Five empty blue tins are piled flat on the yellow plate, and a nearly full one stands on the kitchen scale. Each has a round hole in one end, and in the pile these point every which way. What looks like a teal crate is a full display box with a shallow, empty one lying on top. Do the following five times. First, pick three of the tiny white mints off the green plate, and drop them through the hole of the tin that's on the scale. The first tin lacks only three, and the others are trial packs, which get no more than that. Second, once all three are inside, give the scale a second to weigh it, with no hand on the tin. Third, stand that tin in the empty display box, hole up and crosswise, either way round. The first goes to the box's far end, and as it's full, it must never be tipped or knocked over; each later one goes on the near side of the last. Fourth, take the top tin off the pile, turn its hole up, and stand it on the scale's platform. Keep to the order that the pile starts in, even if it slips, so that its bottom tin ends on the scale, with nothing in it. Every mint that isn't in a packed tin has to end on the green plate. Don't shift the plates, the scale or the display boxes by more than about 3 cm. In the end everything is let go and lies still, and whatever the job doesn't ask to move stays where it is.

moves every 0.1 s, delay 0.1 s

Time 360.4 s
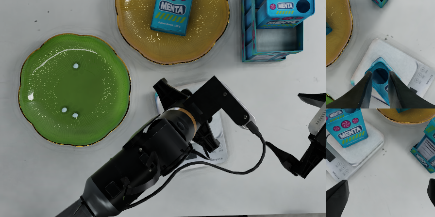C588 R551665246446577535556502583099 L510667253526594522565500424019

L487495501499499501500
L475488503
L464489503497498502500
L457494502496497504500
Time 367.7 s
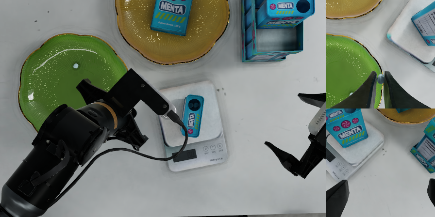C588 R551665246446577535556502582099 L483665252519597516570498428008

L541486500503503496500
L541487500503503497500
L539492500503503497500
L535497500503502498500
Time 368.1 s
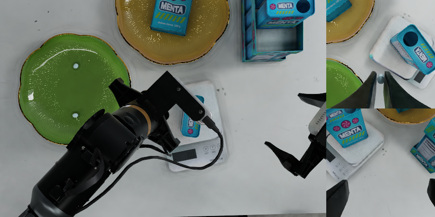C588 R551665246446577535556502582099 L496663253523595519567498426008

L529500500502502498500
L525500502503501498500
L519498504503501498500
L515499504503501498500
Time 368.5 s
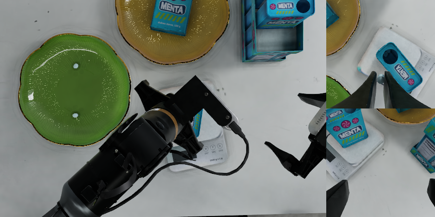C588 R551665246446577535556502582099 L505665252525595520565499424008

L512501505
L510502505
L509502504
L509501504
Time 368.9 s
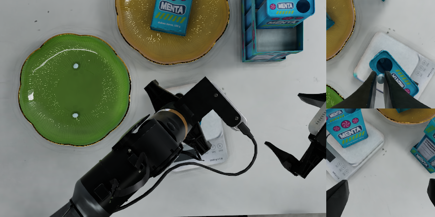C588 R551665246446577535556502582099 L507667252525595520565499424008

L509501504
L509501504
L506498504
L504496504
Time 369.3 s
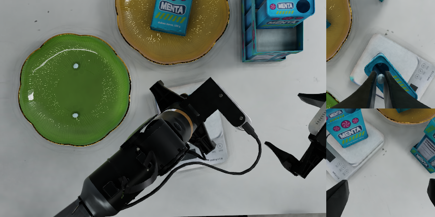C588 R551665246446577535556502582099 L509669252525595520565499424008

L503495504
L503495504
L503494504
L502496503
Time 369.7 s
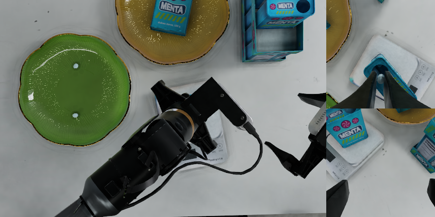C588 R551665246446577535556502582099 L509668252526594521565499424008

L501497502
hold
hold
hold
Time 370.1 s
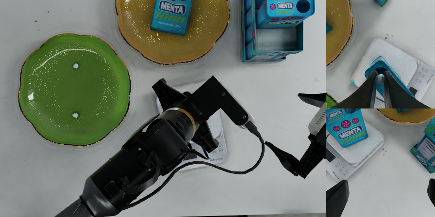C588 R551665246446577535556502582099 L510668253526594522565499424008

hold
L499501500500500500512
L499501500500500500512
L499501500500500500507
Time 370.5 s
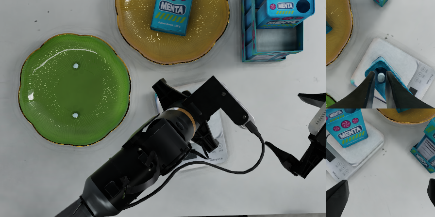C588 R551665246446577535556502582099 L510668253526594522565499424019

hold
hold
hold
L489493499499499498500
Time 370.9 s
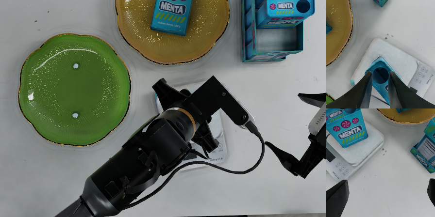C588 R551665246446577535556502582099 L510668253526594522565499424019

L479485498499499497500
R494501501500497500500 L471476494498498494500
R487501501500494500500 L469470491498497492500
R483500501500493500500 L469469488497497490500
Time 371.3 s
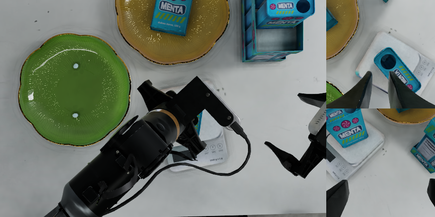C588 R550666246446577533555503583099 L502662251529593521567496426019

R476499502500490501500 L469470485496496489540
R471498504501489501500 L470472483496496488540
R467498505501488501500 L470472481495496487530
R477497504501492501500 L481481486497498491511
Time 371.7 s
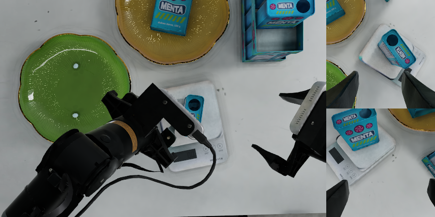C588 R541666246442577526544503590099 L491653246540590519570485430061

R476497504501491501500 L481481485497497491500
R471498504501489501500 L477479481495496490500
R466498504501488501500 L473477478494496488500
R476497504501492501500 L481482483496498491500
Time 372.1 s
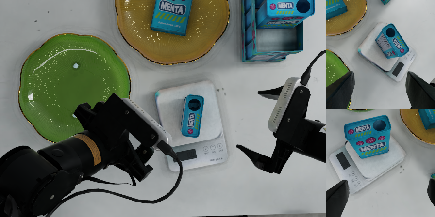C588 R532666246438577518532504595099 L483646242550585520571473435064

R477497504501492501500 L487487485496500493500
R477497504501491501500 L489490487496500495500
R476498503500491501500 L489491486496500495500
R478498503500493501500 L491491487497499495500
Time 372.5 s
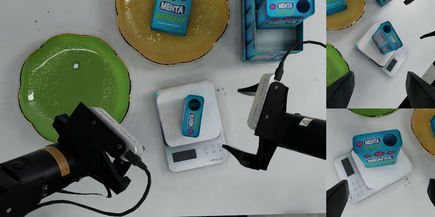C588 R526667247437577513525504597099 L479643239554582519571468437064

R482497502501494501500 L493493488498500496500
R485497502501495501500 L496495491498501497500
R487497502501496501500 L498497493
R488497503501496501500 L500498494
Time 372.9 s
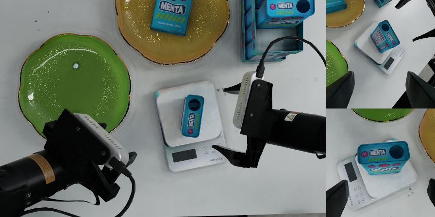C588 R521667247436576509519504598099 L478641238556580519570466438064

R488497503501496501500 L500499494
R488497502501496501500 L500499494
R489497502501496501500 L500499495
R492497502 L500499497
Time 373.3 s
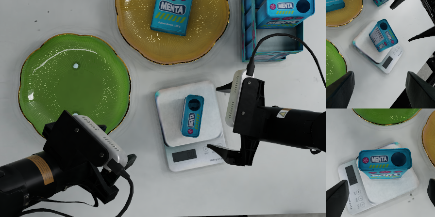C588 R519667247436576507515504599099 L478641236557580518570464438064

R494497501
R496497501
R496497501
R496497501
R496497501
R497497500
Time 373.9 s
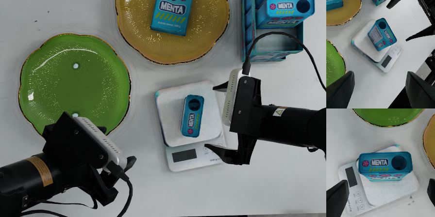C588 R518667247435576506514504599099 L478641236557580517569464438064

R498498500
hold
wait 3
R495507499501500499500
R489514499501500498500
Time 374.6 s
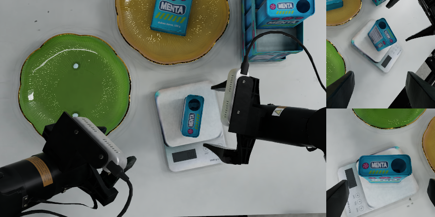C588 R517666247435576506513503599099 L478641236557580517569464438064

R486521500501501497500
R485525501501501497500
R488523502
R490519502
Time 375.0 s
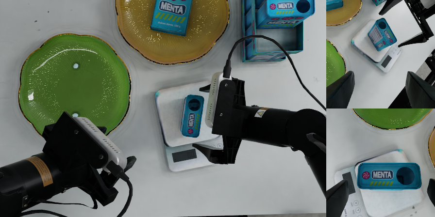C588 R511672247437577507512501599099 L478641236557580517569464438064

R492515502
R494513501
R497510500
R500507499
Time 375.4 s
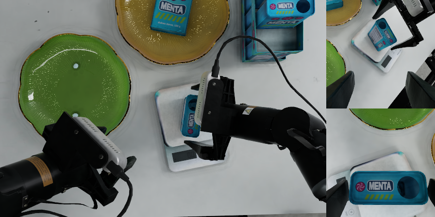C588 R508676248437577508513501599099 L478641236557580517569464438064

R502504499499501500474
R502504498499501499474
R502504498499501499487
R502504498499501499494
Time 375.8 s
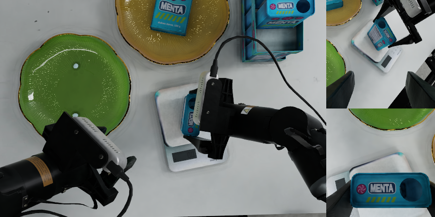C588 R508676248437577508513501599080 L478641236557580517569464438064

R502504498499501499494
R502504498499501499494
R505491498499503500504
R508479498499505500500
R516471500500513500500
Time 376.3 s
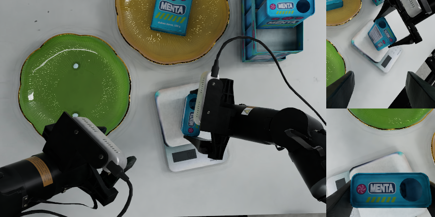C588 R509675248437578509516502599080 L478641236557580517569464438064

R522466502501518500500
R527468505501523500500
R529471507502525500500
R531474508502526500500
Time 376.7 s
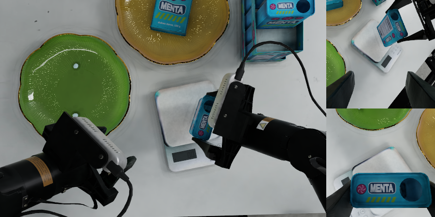C588 R516666247441578521537503593080 L478641236557580517569464438064

R532475509503526500500
R532476510503526500500
R532476510503526500500
R532477510503527500500
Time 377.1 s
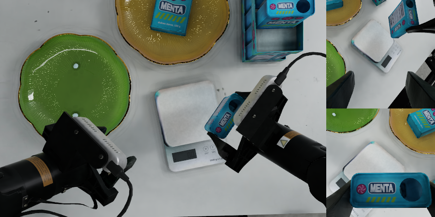C588 R526661249450579537562502579080 L478641236557580517569464438064

R533477510504527500500
R533477511504527500500
R533476511504527500500
R533476512504527500500
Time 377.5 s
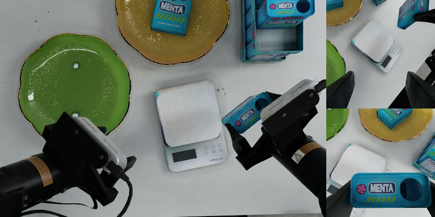C588 R537656251466580550585502553080 L478641236557580517569464438064

R532473513505527500500
R531472513506526500500
R531472512505526500500
R530474512504526500500
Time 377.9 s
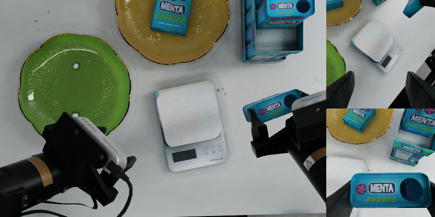C588 R547652254484579559597500525080 L478641236557580517569464438064

R530474513504526500500
R523478520504520500500
R516484524504514499500
R509488525503508499500
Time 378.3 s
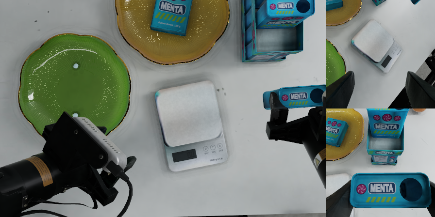C588 R553648259496578563600500505080 L478641236557580517569464438064

R506490519503505499500
R504489518503503499500
R503490517503502499500
R503490517504501499500
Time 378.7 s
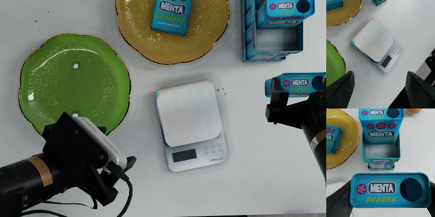C588 R553648263499579562600500502080 L478641236557580517569464438064

R503490516504501499500
R503488516504501499500
R502487517505500500500
R502487516505500500500
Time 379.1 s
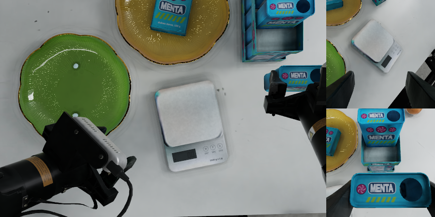C588 R553649266500579561600499501080 L478641236557580517569464438064

R502488513505500500500
R501488510504500500500
R502488509504500500500
R502487508504500500500
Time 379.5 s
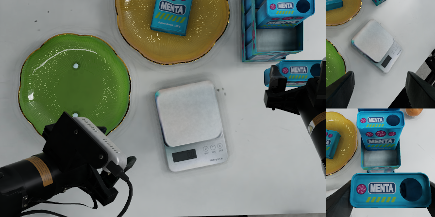C588 R553649267500579561600499501080 L478641236557580517569464438064

R502488507504500500500
R501488507504500500500
R501490506503500500500
R501493504
